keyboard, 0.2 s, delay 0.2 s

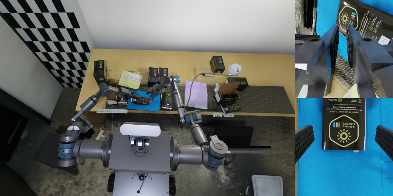R 15 1235 665, -43 90 6, 8 -3 100, 79. L -66 1213 660, 69 71 14, -69 70 -15, 10. Camera 1307, 2 88 48, 100 -2 0

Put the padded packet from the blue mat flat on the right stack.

R> f2 s1 z14 L> f1
